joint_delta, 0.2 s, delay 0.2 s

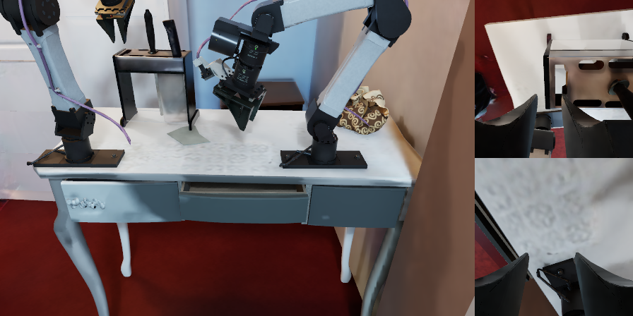R joints 85 64 49 -58 7 17, 26 -112 104, 14 29 -95, 92 -38 2, 57. L joints -16 79 93 -80 -4 -8, 250 242 254, 41 -6 -91, -13 -99 0, 29. Camera -810 -101 489, 86 1 -51, 1 -100 0

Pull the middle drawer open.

R641561483533532571499 L500500500500500500499
